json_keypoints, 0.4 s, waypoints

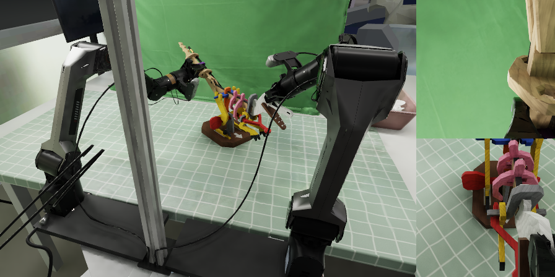R 358 -167 214, 45 60 -66, 81 -59 0, 8. L 557 116 206, 85 -52 7, 29 34 -89, 22. Camera -390 -207 531, 81 25 -54, 29 -96 0
{"right": {"points": [304.3, -239.5, 293.2, 346.5, -158.9, 213.8, 369.0, -175.5, 213.9]}, "left": {"points": [454.9, 177.6, 197.5, 563.2, 122.9, 187.4, 551.2, 108.3, 225.2]}}

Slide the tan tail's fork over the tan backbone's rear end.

{"right": {"points": [304.3, -239.6, 293.2, 347.9, -160.0, 213.8, 367.7, -174.5, 213.9]}, "left": {"points": [451.3, 173.9, 187.5, 556.4, 115.2, 184.9, 552.0, 109.9, 203.7]}}
